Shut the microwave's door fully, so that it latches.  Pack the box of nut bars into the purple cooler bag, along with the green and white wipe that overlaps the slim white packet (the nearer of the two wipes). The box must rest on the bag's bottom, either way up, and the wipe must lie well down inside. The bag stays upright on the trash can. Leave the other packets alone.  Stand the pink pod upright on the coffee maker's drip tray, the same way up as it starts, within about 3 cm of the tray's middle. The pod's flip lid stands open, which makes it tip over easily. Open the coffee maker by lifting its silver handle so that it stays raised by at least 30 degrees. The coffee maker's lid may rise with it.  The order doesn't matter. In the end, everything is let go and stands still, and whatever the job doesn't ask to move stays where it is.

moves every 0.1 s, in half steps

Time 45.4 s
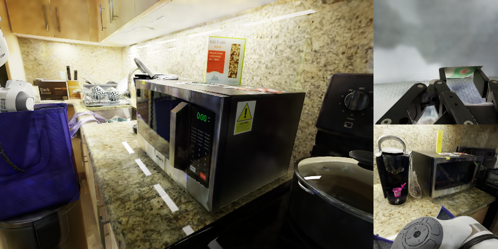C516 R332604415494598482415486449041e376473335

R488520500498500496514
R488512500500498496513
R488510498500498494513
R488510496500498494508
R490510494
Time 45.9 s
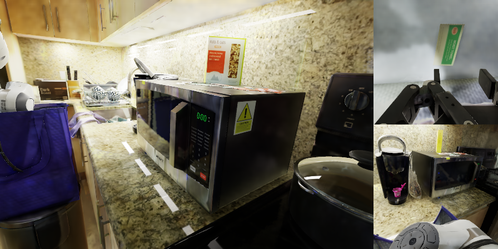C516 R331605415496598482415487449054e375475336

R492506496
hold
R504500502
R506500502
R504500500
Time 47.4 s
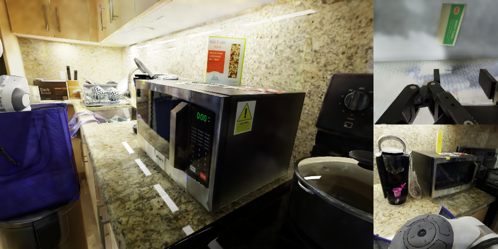C516 R327597423493600496415491448055e374470333

R493368528540514511500
R500366518536522513500
R500368512534526515500
R512370492530534513500
R525372473528540511500
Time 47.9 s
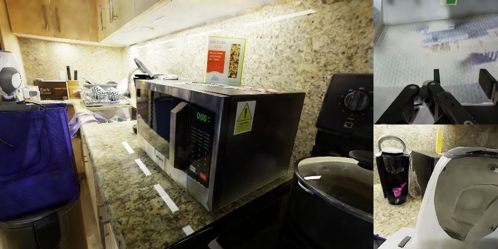C516 R326573432486597520409496459055e373457321

R539376449524546507500
R550378433524548505500
R558380423522552501500
R564382420520554498500
R572384420514556494500
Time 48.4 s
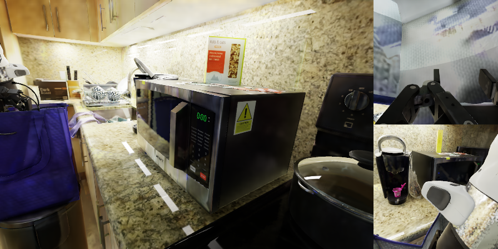C516 R333551425493593536401498486055e366443301

R576386422512558492500
R582388424508562490500
R586392424504562490500
R586392426502562490500
R584392430502562490500
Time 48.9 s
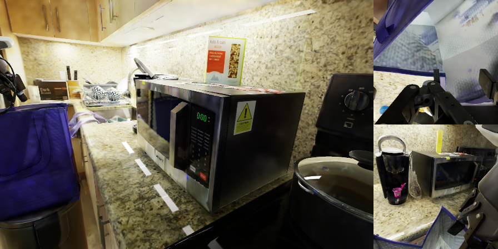C516 R346531416512591540402504522055e356437280

R587394440506560490500
R589394454508556490500
R607384481516552488505
R622376505522548487505
R635370525528546483508
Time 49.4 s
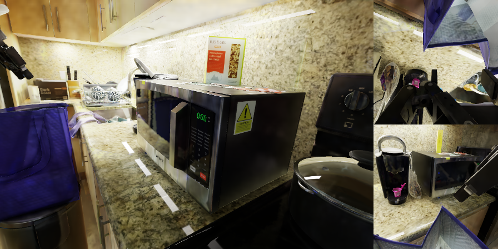C516 R364509412532585541415506553060e349437268

R641370537530544483500
R647376540530542481508
R651382542528540481500
R657398536527540479507
R661412532525540479500
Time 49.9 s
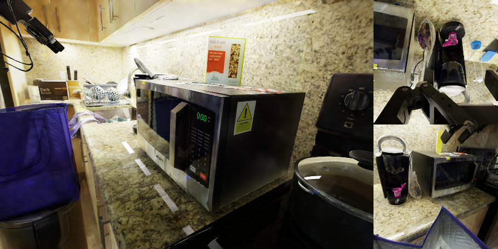C516 R394486418555570546433504574070e348437270

R665434526523540479506
R669450524519540478500
R674468516517538478505
R676478512513536478500
R678486508512536480505
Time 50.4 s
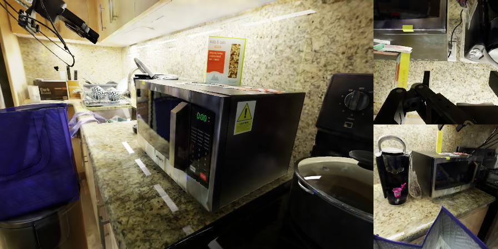C516 R427477418577553536455505589077e355437278

R678490506512536480500
R678494508512536480506
R678496510512534480500
R678498512512534480506
R680498512512534482500
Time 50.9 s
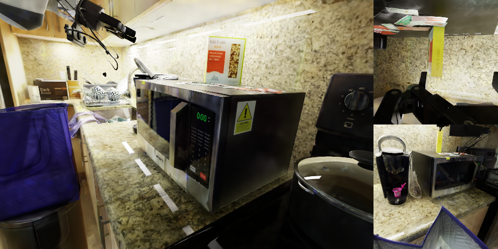C516 R461474416592535519478504598085e372439288

R674504520512530482500
R665512526510528484500
R649524540506522484500
R633534553504516484500
R607536559502512486500
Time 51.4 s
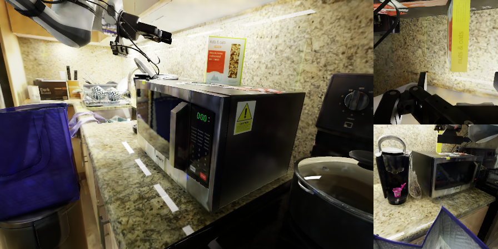C516 R491474417598520505494500600086e391447299

R587536556502508488500
R553528543500506494500
R527518531
R510508520
R500504514
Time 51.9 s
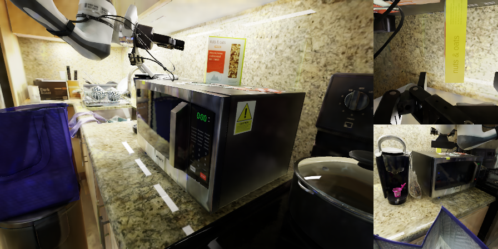C516 R500477422599515503498499600086e399455307

R498504510
R500508508
R502510504
R504508502
R502506500
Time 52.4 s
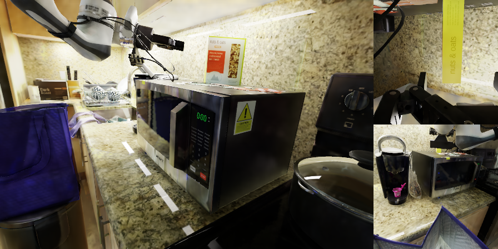C516 R500478424599515502498500600086e399456308

hold
hold
hold
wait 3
R514502498
R530504499
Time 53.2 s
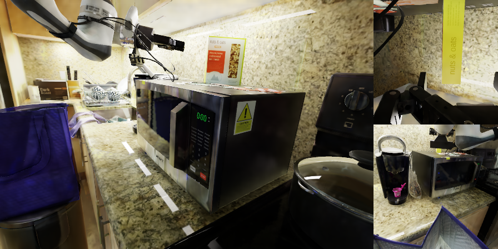C516 R500478423599515502498501600086e399456308

R546508501
R558512505
R564514512
R566512516
R568510520502494500500
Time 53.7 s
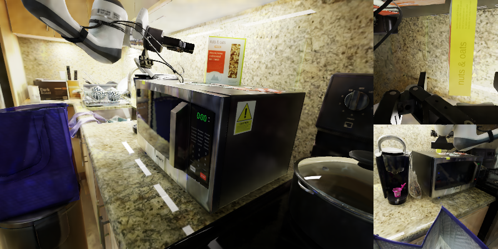C516 R509480421599517499501501600086e403460310

R568508520502492498500
R567506522502492498500
R568506520502492498500
R566506520502494498500
R564506520502494498500
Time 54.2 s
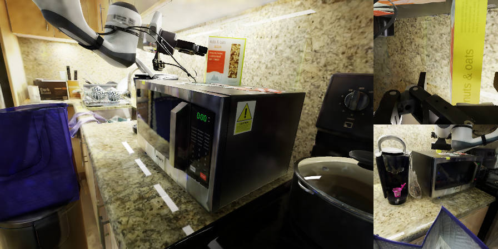C516 R520481422599517499501501600086e407465313

R548504521502494498500
R530500521502492498500
R516496520500492496460
R508492518500492496460
R506492516500494496460
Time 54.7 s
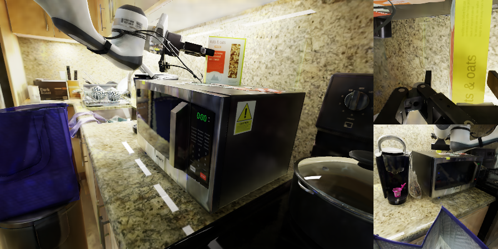C516 R524482423599517500500501600069e409469314

R506494516502494496460
R506496512500494498460
R506500508500496498460
R504500502500498500460
R502500500500500500464
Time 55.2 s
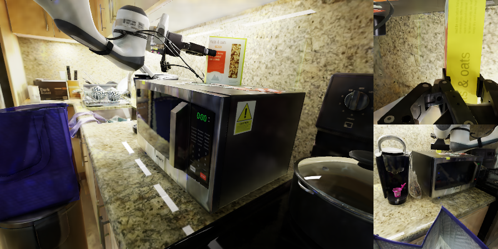C516 R525482424599516502498501600032e410470315

R500500498500500500469
R500500498500500500469
R500500500500500500469
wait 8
R496484498
R492468498
R476452493
R462440489
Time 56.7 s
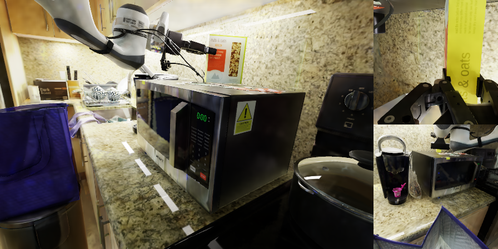C516 R525479425599515503497501600031e409469314

R431440474
R403446458
R371456439498500504490
R348462420496500506490
R334468408490494514490
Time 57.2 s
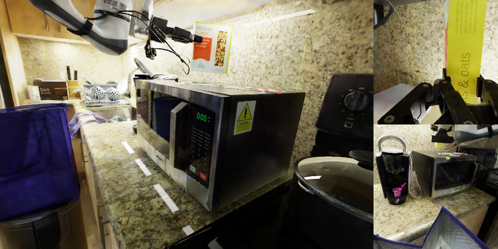C516 R509470424598518507493501600031e401458308

R330472402482488520490
R346480410473480525490
R364486421467472529490
R388496433465470529490
R405502444467470529490
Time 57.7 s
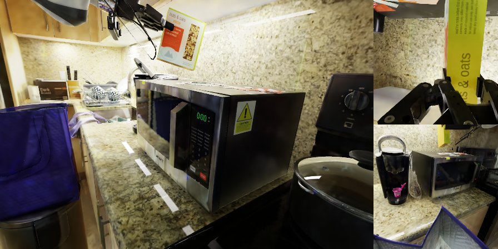C516 R485465418591537520474511596031e385443294

R415506454469472527490
R421508460469474527490
R423508466469474527490
R425506468471474527490
R423506472471472527490
